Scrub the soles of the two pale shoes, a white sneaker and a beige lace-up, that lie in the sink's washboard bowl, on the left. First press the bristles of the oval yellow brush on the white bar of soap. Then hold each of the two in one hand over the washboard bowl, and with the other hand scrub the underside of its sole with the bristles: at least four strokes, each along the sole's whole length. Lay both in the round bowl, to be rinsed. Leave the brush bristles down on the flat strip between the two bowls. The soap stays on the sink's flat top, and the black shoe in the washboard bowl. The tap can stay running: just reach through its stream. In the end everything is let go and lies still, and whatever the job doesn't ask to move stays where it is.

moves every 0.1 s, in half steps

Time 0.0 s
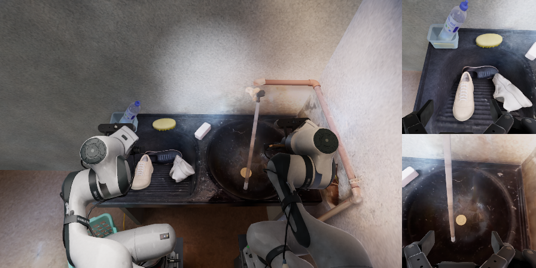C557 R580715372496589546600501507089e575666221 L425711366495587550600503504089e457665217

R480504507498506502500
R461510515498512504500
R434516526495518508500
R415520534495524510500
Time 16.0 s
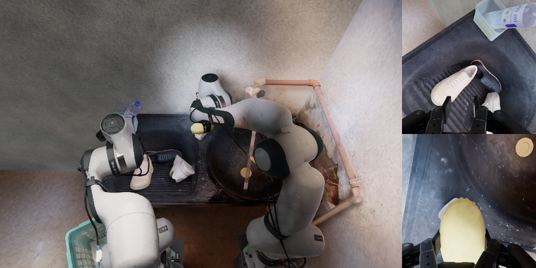C557 R502763428493600498527500404065e564653333 L424724374488595529563485576039e469650241

R502520500 L507508517495464488500
R502518502 L509504515495472490500
R502518502 L507500511497480492500
R502518500 L508496507496488494500
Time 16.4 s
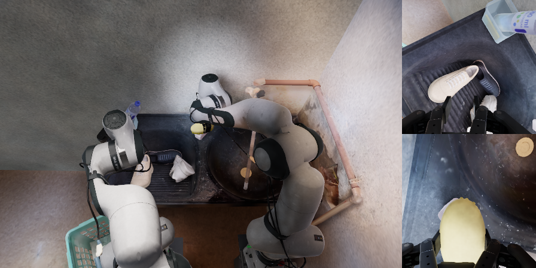C557 R502763428493600498527500404065e564653333 L424727376488596526551484584039e470647245

R502518500 L508494505498492494500
R502518500 L508492503498494496500
R502518500 L508492503
R502518500 L506492502
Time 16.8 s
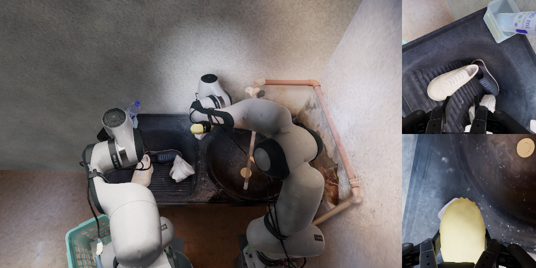C557 R502763428494600499528501404065e564653333 L425726376489596525549484586039e470647246

R504518500 L504496502
R504518500
R504516500
R504516500
R504516500
R504516500
R504516500
R504502496 L500506504500490498500
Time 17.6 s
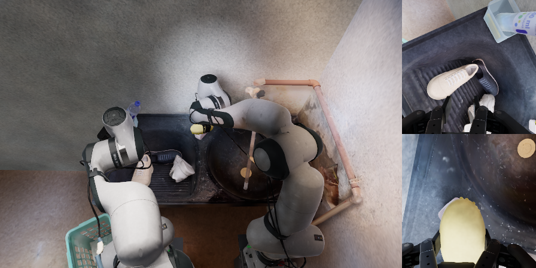C557 R502763428494600499529501404065e564653333 L425726376489596524548484586039e470647247

R505486492 L499514508498478496500
R505456488 L499524514496466494500
R505428482 L499532518494456494500
R505426480 L499526516494466496500
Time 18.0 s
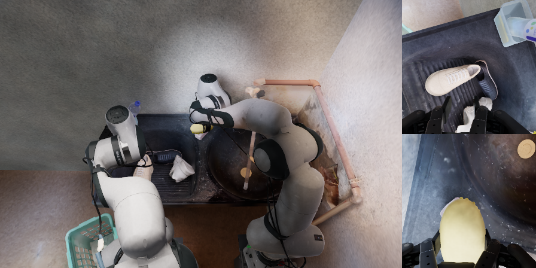C557 R502761428494600500528502404065e564652331 L425729377488597520532484593039e471646251

R506406468498496500490 L499524518494466494500
R505394456500490504490 L499522520496466494500
R505400452500488504490 L497520518496468494500
R510406441503480508490 L497526518496462494500
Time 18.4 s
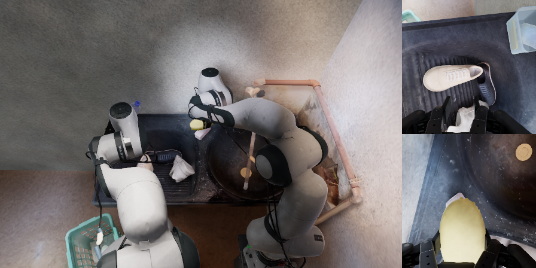C557 R501750427492600502533504406065e563648325 L425733379488598516515486598039e472644257

R513416429507472511490 L499530520494456494500
R515428421511466513490 L499534522494450494500
R517436421515464515490 L500538524492448493500
R519446423519464515490 L498540524492446493500
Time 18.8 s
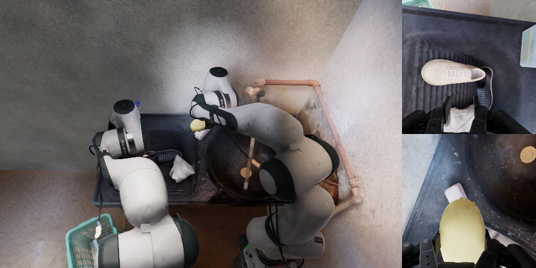C557 R502741419483598505548512413065e563642312 L426738382487599510489489599039e471642265

R519454423519464513490 L498540524492446493500
R519460425521464513490 L496542524492446495500
R519462427521464513490 L496542524490446497500
R519464431521464513490 L494542524490446499500
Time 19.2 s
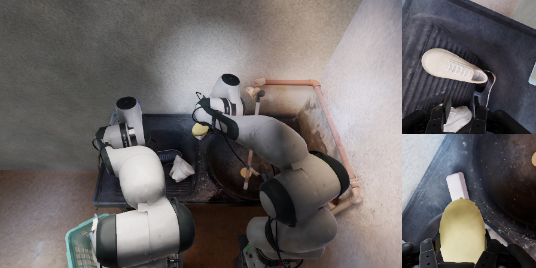C557 R502737412474596509560523423065e562638299 L426744384490599504464493593039e469640273

R521466433521464513490 L492542524490446501500
R516466435521464515490 L488542523490446503500
R512468435521462515490 L488544523488448503500
R508468436521462517490 L488546523488448505500
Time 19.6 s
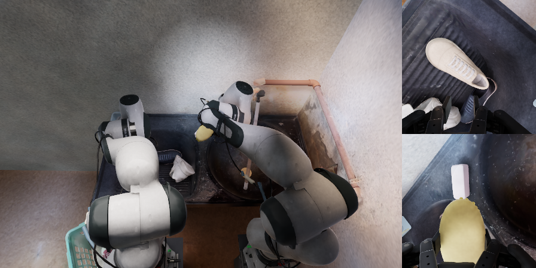C557 R505734404464593512571535439065e560637286 L427750387491599496439497579039e464639282

R506468436521462517490 L488546523488448505500
R504468434519462517490 L490548525488448505500
R503468432519462517490 L490548525488448505500
R501466428517460517490 L490550525490448505500
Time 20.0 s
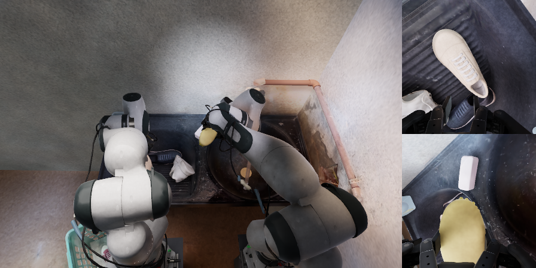C557 R507731397454588514578548459065e562637276 L426758390492599487417501556039e452638293

R499464428517458519490 L492550528490448503500
R499464428517460519490 L492552526490448503500
R497464432515462519490 L492550526488450503500
R494470445511472515490 L493538520490464503500
